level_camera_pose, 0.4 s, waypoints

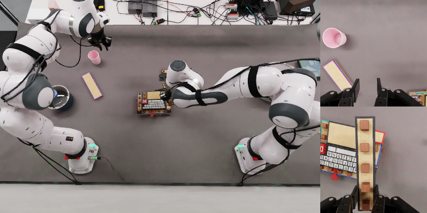R 49 1057 424, -6 100 -7, 97 8 25, 31. L -349 934 714, 0 100 0, 100 0 -1, 34. Camera 1214, -1 94 34, 100 1 0
R512764356494600493597508525031 L413733428500600500600500499034

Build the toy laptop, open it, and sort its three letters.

R513773353501600497599499510000
